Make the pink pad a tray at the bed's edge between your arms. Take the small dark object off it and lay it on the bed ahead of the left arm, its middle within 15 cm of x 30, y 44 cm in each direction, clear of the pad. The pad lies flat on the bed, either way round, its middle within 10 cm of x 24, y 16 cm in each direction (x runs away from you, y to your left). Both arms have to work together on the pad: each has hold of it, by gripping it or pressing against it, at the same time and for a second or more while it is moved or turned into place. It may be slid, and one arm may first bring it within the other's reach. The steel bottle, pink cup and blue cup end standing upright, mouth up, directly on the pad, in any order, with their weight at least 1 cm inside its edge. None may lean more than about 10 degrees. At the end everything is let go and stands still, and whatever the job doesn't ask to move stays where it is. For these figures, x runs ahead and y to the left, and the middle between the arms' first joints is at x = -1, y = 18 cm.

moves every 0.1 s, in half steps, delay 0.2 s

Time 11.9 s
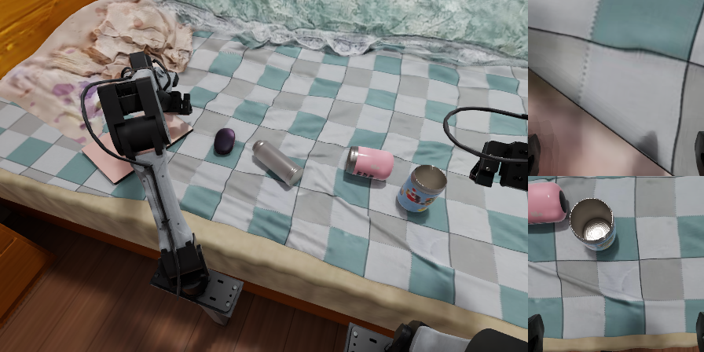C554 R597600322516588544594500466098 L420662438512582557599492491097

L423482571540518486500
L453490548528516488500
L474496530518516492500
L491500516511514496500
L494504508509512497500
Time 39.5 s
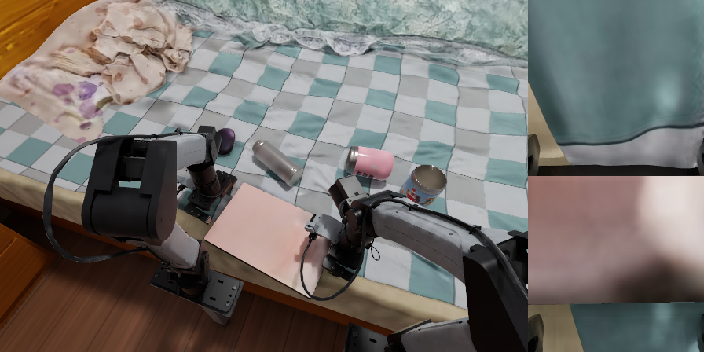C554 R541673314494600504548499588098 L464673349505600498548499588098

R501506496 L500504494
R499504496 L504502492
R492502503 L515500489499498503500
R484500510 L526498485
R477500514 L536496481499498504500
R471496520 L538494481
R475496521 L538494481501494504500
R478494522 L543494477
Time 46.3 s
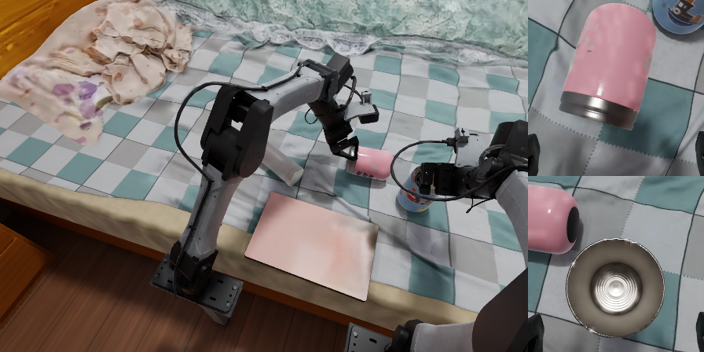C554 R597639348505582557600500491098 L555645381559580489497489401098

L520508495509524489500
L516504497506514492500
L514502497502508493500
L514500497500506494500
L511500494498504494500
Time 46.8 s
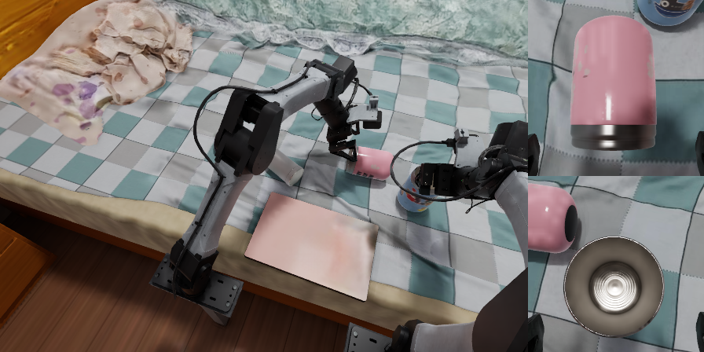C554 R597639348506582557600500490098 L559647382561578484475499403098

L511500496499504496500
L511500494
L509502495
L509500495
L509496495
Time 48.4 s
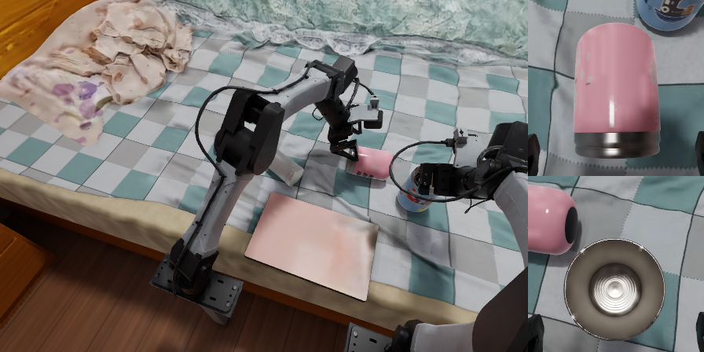C554 R596640349506581558600499492098 L560647383562576483474500404098

R503578522494504502500
R505580521492504503500
R506560519492504503500
R505544513494504502500
R506524511
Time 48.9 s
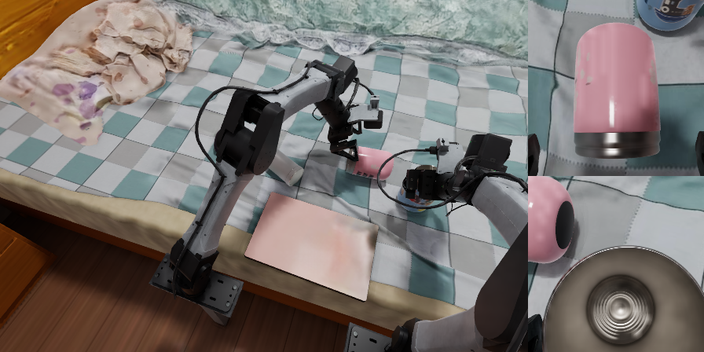C554 R596652354506581558600499492098 L560647383562576483474500404098

R507514508
R508510504
R506504504
R506500504
R506500504
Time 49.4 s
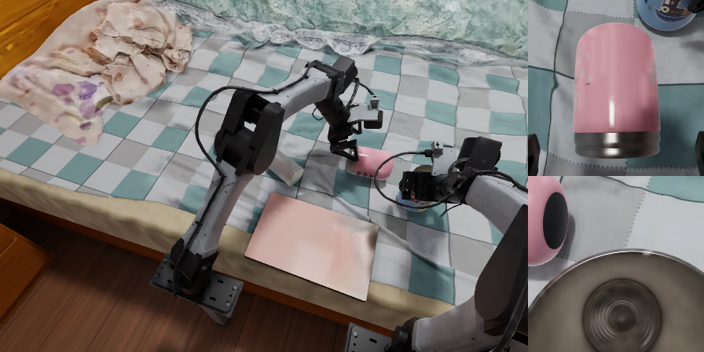C554 R596656356505582557600500492098 L560647383562576483474500404098

R506500504
R506500504
R506500504
R506496506
R504494507
R504492507
R504492505
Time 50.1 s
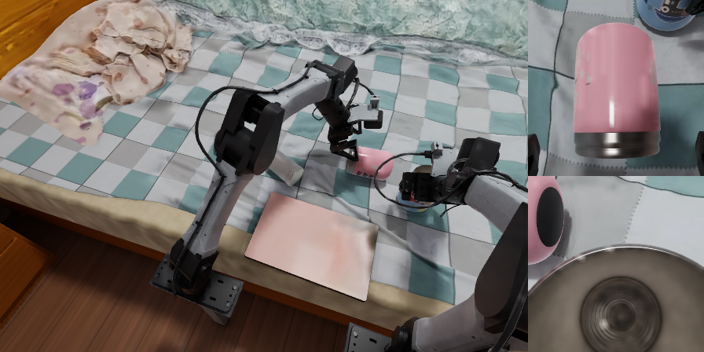C554 R596657355506583556600500491098 L560647382562576483474500404098

R501494504
R501496502
hold
hold
hold
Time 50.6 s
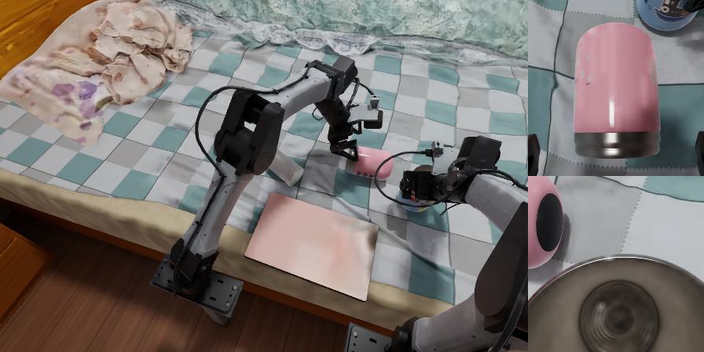C554 R597656356506582556600499490098 L560647382562576483474500404098

hold
R500500500500500500460
R500500500500500500460
R500488500500500500460 L502514495500498500500
R501476502500500500460 L508528491
R499448503500498500460 L519546487499496498500
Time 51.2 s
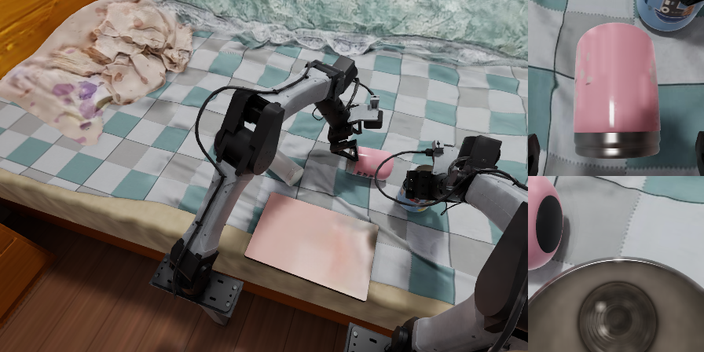C554 R597656356506582556600499490084 L560648382562577483474499404098

R496420506 L532550487
R466412488509492497490 L535558486
R435414469513486495490 L537564492
R395432441513480495490 L530564496
R372464415508476497490 L521566499494496506500
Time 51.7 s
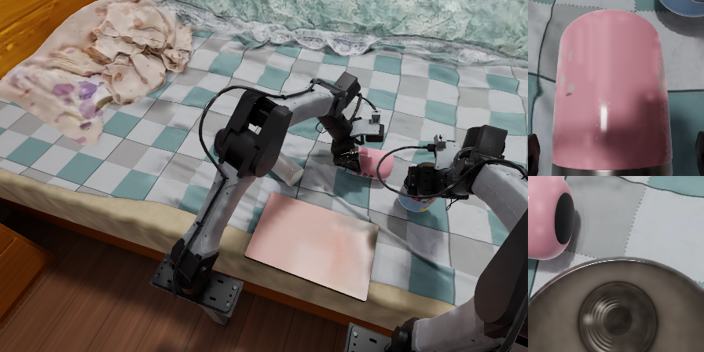C554 R593649354504585552600500492084 L564657380564575484474502404098

R361490397501476502490 L514550504496496506500
R365496396501478502490 L514528510
R376500403503482501490 L515512512
R387506410503484501490 L515506512
R422538432500494500490 L514504510
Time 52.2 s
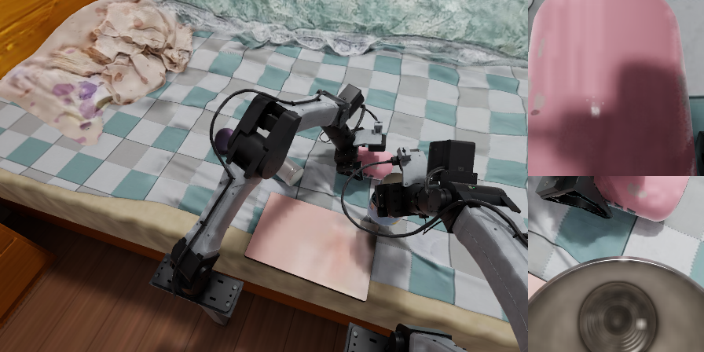C554 R565641337494583556599499513084 L567665379562577483475499403098

R453566450 L514504510
R486576471497508499490 L514504510
R500568481497508499490 L511504507
R505544490500508500490 L506504504
R503532490 L503500503
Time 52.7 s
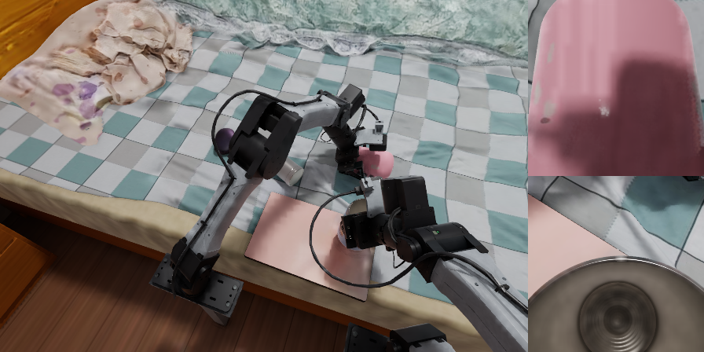C554 R549649326488583555598500521084 L568666380562576483475499403098

R504522492
R504516492
R504512492
R504512492
R504512492
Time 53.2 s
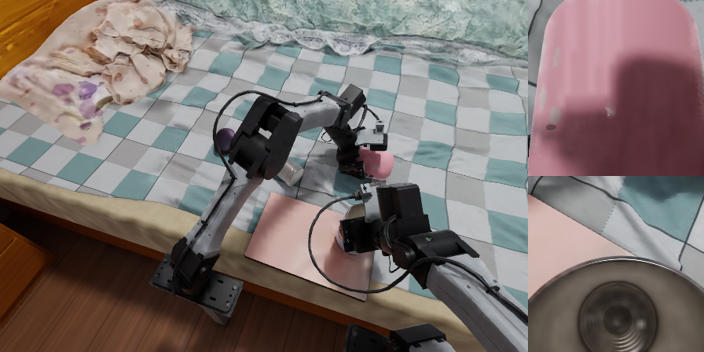C554 R549653326489582556598500519084 L569666381563576484475500403098

R504512492
R502508495
R502508495
R502508495
R502508495
R503508497
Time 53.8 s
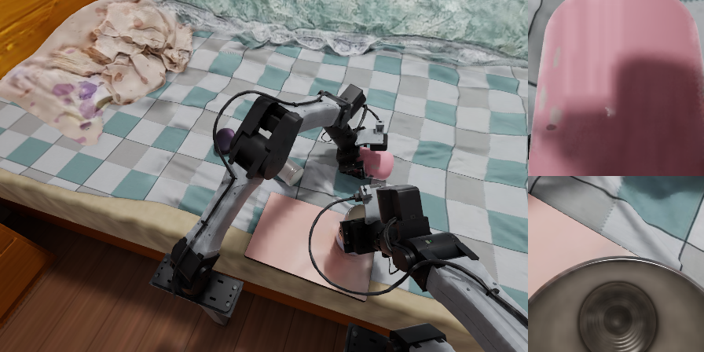C554 R550653326489582556598500519084 L569666381563576484475500403098

R501508497
R501508497
R501508497
R501508497497500499516 L500500500500500500460
R501508497497500499516 L500500500500500500460
R501500502497500499514 L500490500500500500460
R496480514 L499480498500500500460
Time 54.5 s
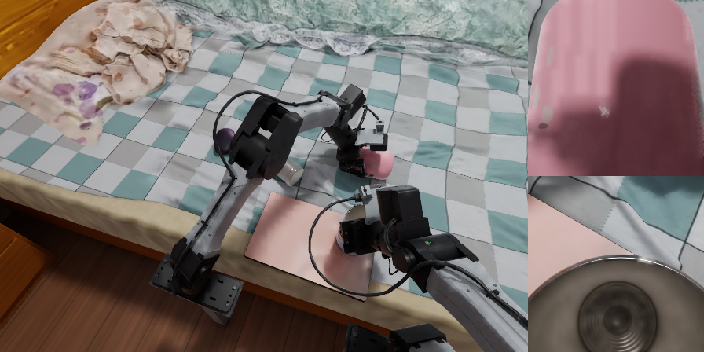C554 R550655325490583556598499518097 L569666381563576484475500403084

R498454505 L497452499500500500460
R499426496 L497424497
R499398496511498502500 L495392491496494495490
R499382496516498503500 L492370484492488494490
R506380494514502504500 L472348455472466497490
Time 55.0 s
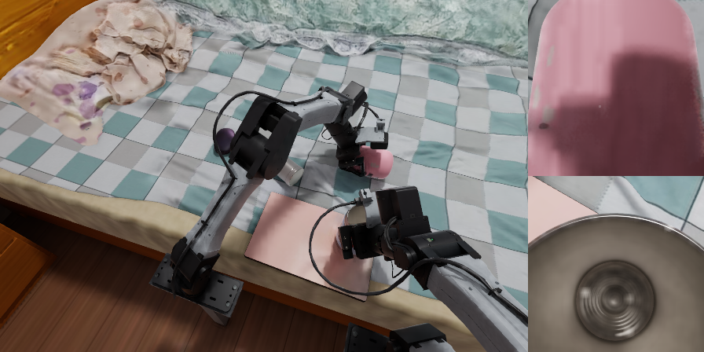C554 R551653322491586550598499518098 L567663380559579483476497403084

R514382493511504502500 L461316435459446497490
R547380503510516503500 L446298409443426500490
R579378509508526504500 L437310388427416504490
R604374515505532502500 L432344380415410510490
R611376517503530503500 L429370378408408515490
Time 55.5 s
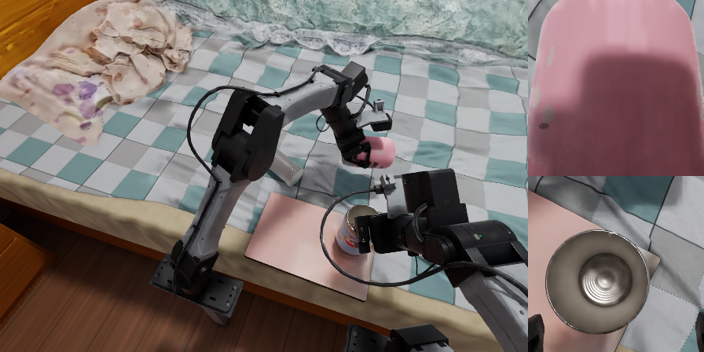C554 R559632318498586551600499506098 L558639368559579481511469405084

R614382518501530502500 L430392382406408522490
R613382516501530502500 L431402384407408525490
R607386516503528501500 L434418387408410529490
R603390516504526501500 L433434390409412531490
R576414512506518498500 L434454394407414536490
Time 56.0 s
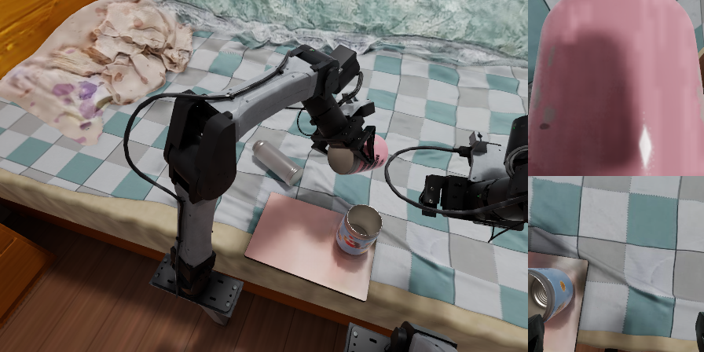C554 R583614320511589544597500477098 L546623350557578474560439449084

R552436510508510497500 L434466394406416540490
R523458505506502500500 L437474395405418543490
R508468504508498499500 L439476396407418542490
R499476503508496499500 L444484403412426540490
R499476503508496499500 L448492408419432536490
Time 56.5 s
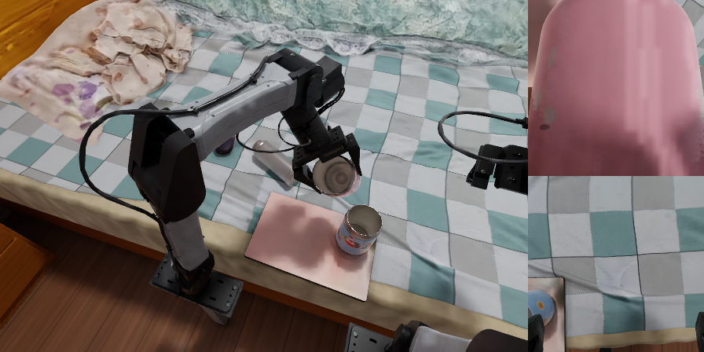C554 R597603322517590541593499464098 L534619333552576461585453523084

R498478501506496500500 L456512422432444530490
R498476501506496500500 L464526432443452524490
R496482501506496500500 L478546453458466514490
R497490503 L483560462468478507490
R498496501 L488572470480488503490
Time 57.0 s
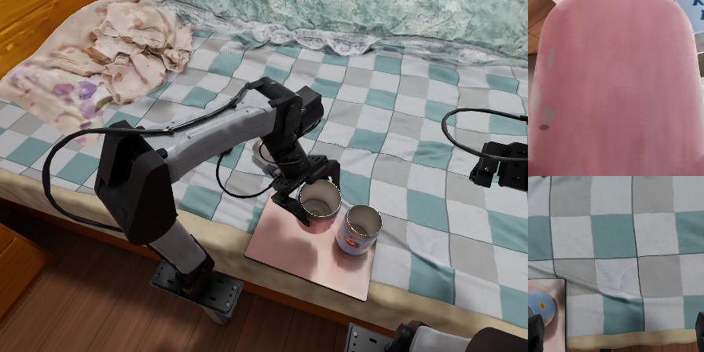C554 R597601322517589542594499465098 L525625320551570451575492566084

R500496500 L489576474485492499490
R500496500 L490576478489496498490
L488578477489498498490
L490568478487498500490
L488556479487498500490
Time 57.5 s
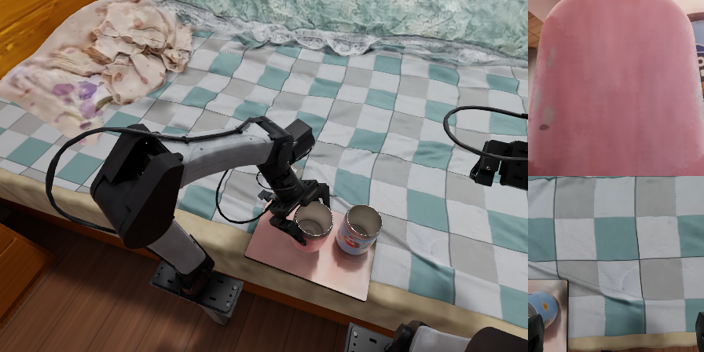C554 R597600322516589544594500466098 L525644319554569451570497572084

L491532480487500500490
L491518480489500498490
L489512480489500499490
L487512481492500501490
L485512482492500503490
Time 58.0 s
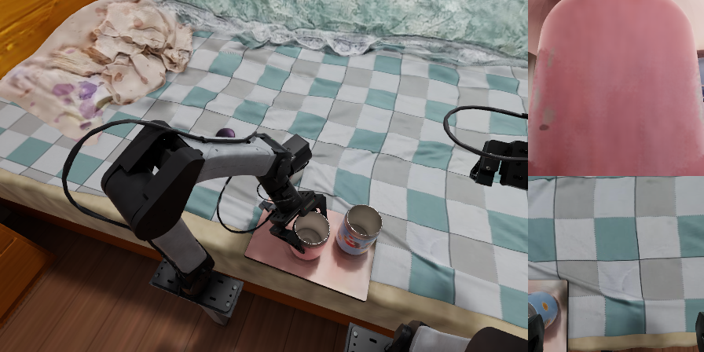C554 R597600322516589544594500466098 L525652318554567450569498572084

L486512484492500503490
L486512484493500504490
L486512484493500504490
L485512486493500504490
L485512488496500506490
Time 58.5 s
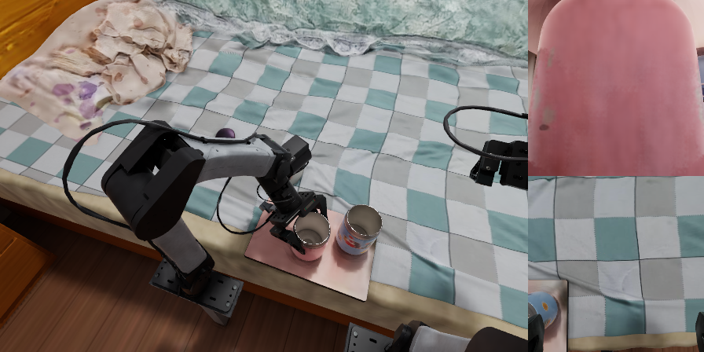C554 R597600322516589544594500466098 L525652318555566449569498572084

L489512493
L490512495
L490510497
L490510497502500506490
L490510497502500506490
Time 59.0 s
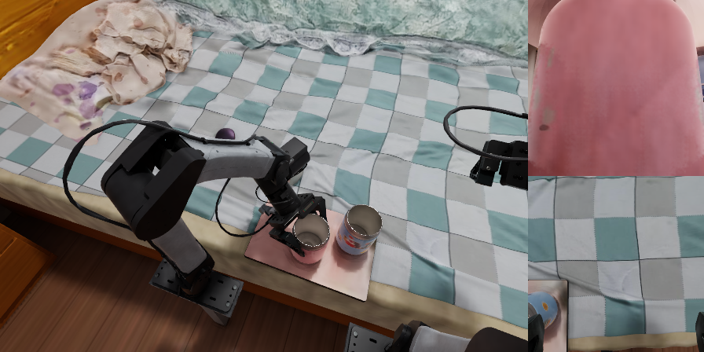C554 R597600322516588544594500466098 L525652317556564447569499572084

L490510497502500506515
L491510499502500506515
L491510499502500506513
L502498506
L504494505
L503492503
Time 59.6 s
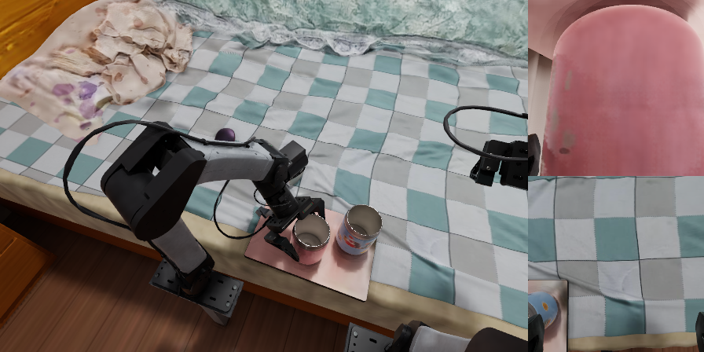C554 R597600322516588544594500466098 L523654316554565447569501572097

L508486512
L512478521
L505458532
L496442537506500494500
L486428547508498491500
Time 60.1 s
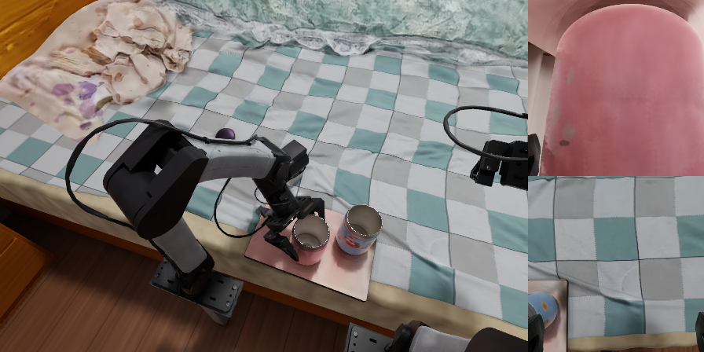C554 R597600322516588544594500466098 L522653316552566445570505571097

L483420550511500488500
L482418559514502487500
L480422564519502487500
L477452592525504492495
L472482617529504499495
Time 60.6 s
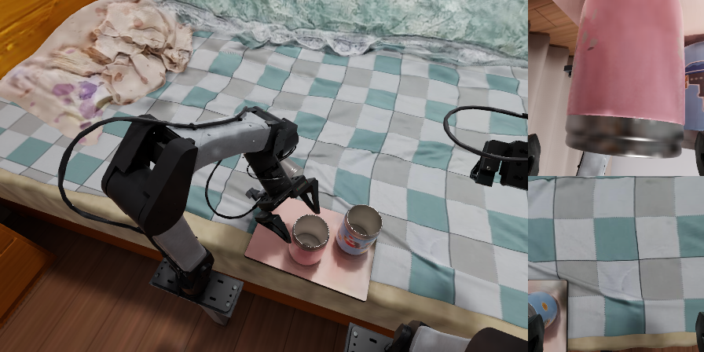C554 R597600322516588544594500466098 L517640322551565444569509572097

L467512646534506505500
L461524659538508512500
L457530667541508516500
L453532666542508517500
L451532665538508519500
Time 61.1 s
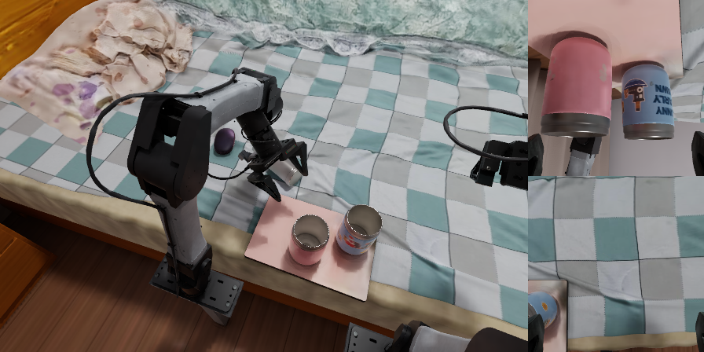C554 R597600322516588544594500466098 L512639350547576456569499573093

L448534664537506521500
L455536640532506519500
L459536615527504516500
L471536575520504510500
L479536549515502506500
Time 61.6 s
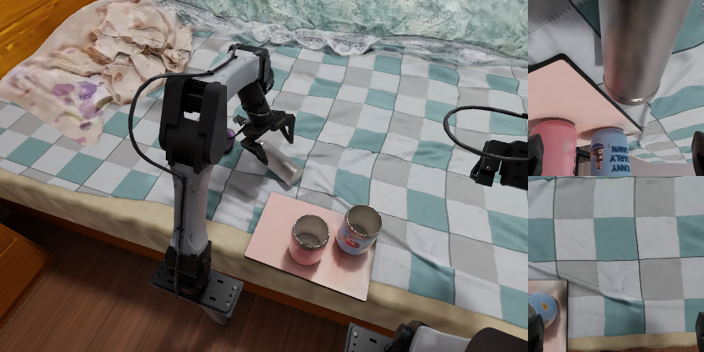C554 R597600322516588544594500466098 L505645377538588470571493570093

L485526530510502503500
L487522519
L488518515
L487516513
L487514511
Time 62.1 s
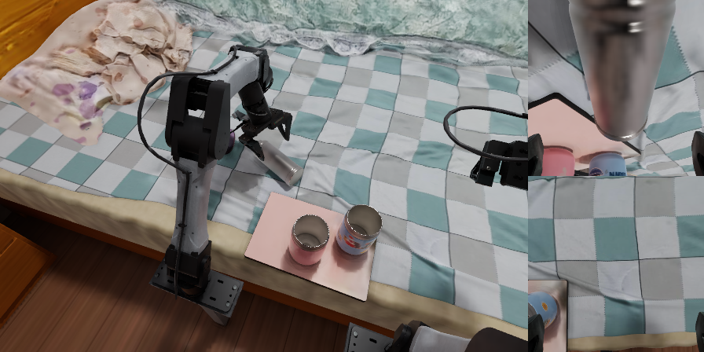C554 R597600322516588544594500466098 L503650383534590474573492568093

L487512511
L489512510
L489512510
L490510508
L493506504
L499504503
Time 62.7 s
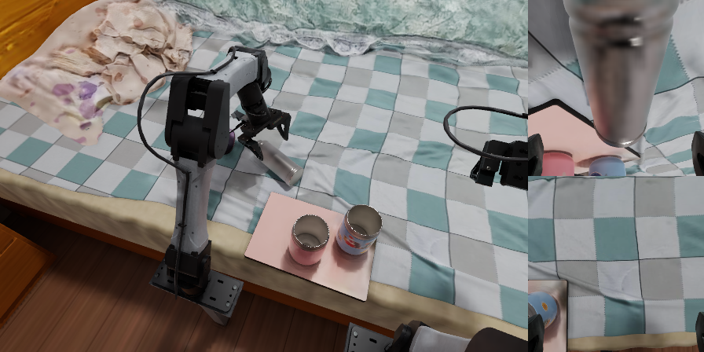C554 R597600322516588544594500466098 L502651384534591475573491568093

hold
hold
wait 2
L499512496
L499524492
L501544489
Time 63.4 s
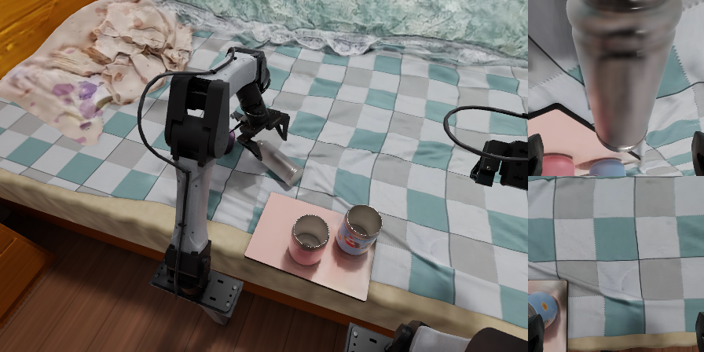C554 R597600322516588544594500466098 L502652385534591475573491568093

L504552492
L506556498
L508558499
L511548501
L510536499
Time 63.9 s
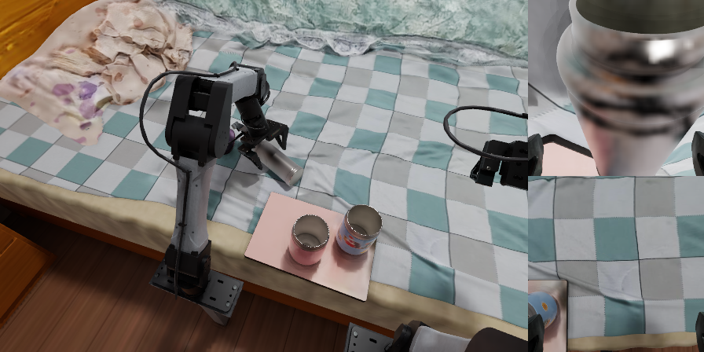C554 R597600322516588544594500466098 L502663385534591477573490568093

L511514502
L512504504
L512498504
L513494506
L513490508
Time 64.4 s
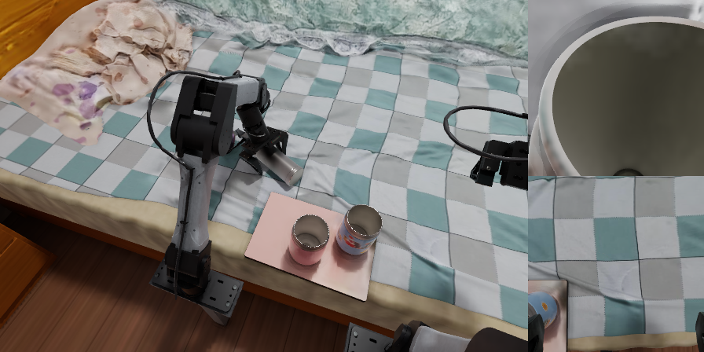C554 R597600322516588544594500466098 L502670385534591474573492568093

L513490508
L513488508
L510490509
L508492506
L506496500
L504498499
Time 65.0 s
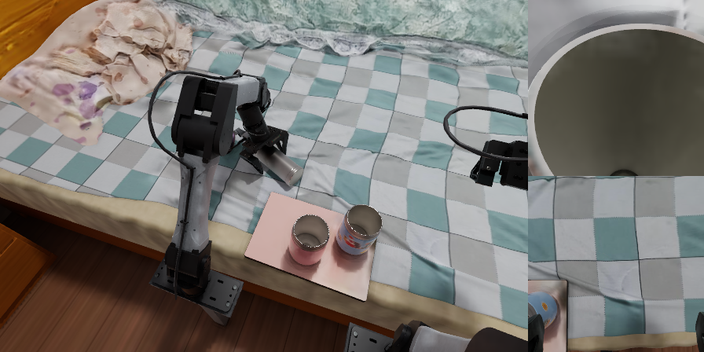C554 R597600322516588544594500466098 L502669386534591476573491568093

hold
hold
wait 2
L500498500500500500460
L500498500500500500460
L499490498500500500460
